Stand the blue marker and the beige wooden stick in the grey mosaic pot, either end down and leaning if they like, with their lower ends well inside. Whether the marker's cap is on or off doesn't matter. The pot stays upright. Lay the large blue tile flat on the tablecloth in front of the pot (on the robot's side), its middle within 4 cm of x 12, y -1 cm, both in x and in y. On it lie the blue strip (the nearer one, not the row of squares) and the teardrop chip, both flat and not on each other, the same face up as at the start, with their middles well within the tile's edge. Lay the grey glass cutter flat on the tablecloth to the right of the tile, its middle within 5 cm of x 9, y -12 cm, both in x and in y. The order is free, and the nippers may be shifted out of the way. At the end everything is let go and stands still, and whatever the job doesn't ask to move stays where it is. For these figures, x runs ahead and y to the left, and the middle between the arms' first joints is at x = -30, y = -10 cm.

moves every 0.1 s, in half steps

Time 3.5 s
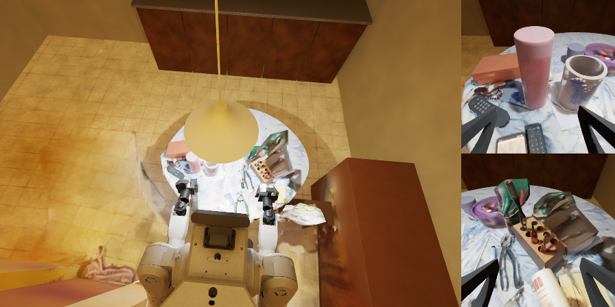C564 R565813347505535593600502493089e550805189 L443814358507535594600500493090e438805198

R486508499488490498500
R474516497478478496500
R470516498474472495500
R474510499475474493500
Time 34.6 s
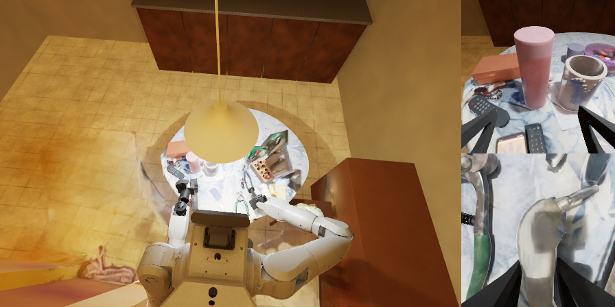C564 R551864332488597520587501550037e637761267 L443814358507535594600500493090e438805198

R495420527
R497438528
R503472517
R502498500
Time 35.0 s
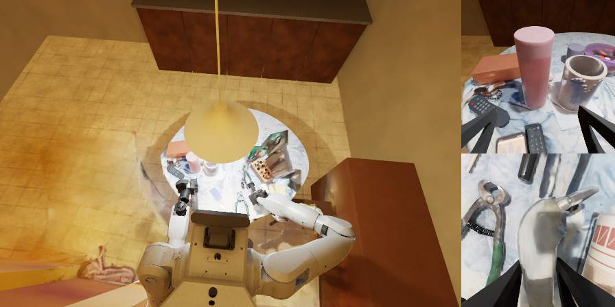C564 R549853337487597522587501550037e638758268 L443814358507535594600500493090e438805198

R504506491
R503502496
hold
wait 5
R471500502500504500490
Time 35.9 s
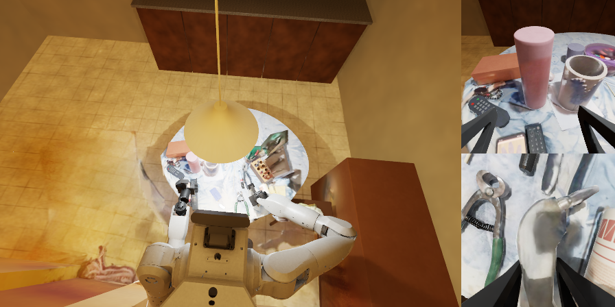C564 R550854336487597521587501550037e638758268 L443814358507535594600500493090e438805198

R440502503500508500490
R410504501499506504490
R418504494499502506490
R425504495499502504490e466524538
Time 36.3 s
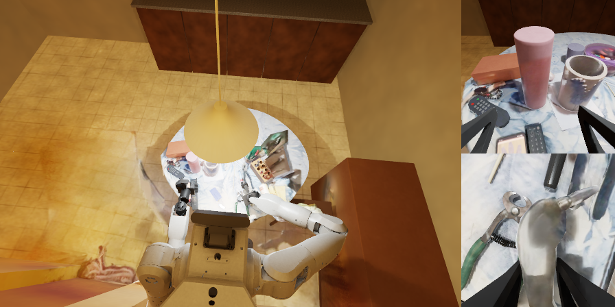C564 R539855336489597521589500546037e632765272 L443814358507535594600500493090e438805198

R433504501500506500490e461522541
R419500506502508502490
R426492512503504505490
R428496504501504504490
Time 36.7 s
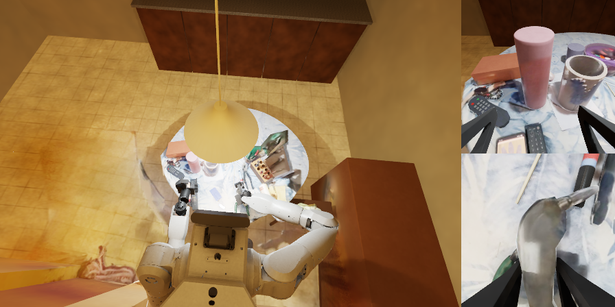C564 R527855337490597522591500541037e624770279 L443814358507535594600500493090e438805198

R429504500500506502490
R417506498500506502490e443530540
R427502496e456518538
R431502501502504502490
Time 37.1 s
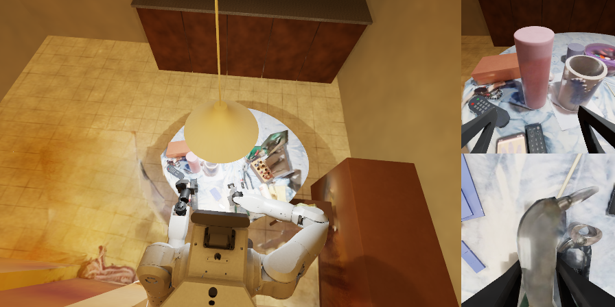C564 R515857335491597521593501537037e616774286 L443814358507535594600500493090e438805198

R439504508502508500490
R440502517e451470584
R437494520504502503490
R457488520505502503490
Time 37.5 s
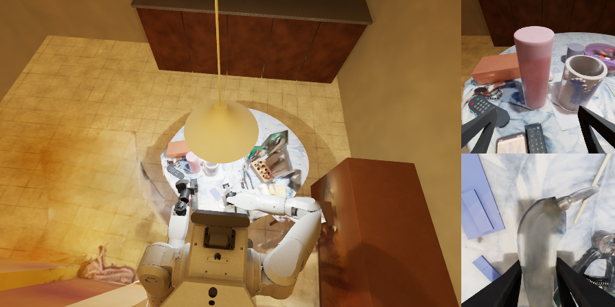C564 R506859336492597522594500534037e609770297 L443814358507535594600500493090e438805198

R479502512
R495518505
R498526498e494538466
R495524493e494546460
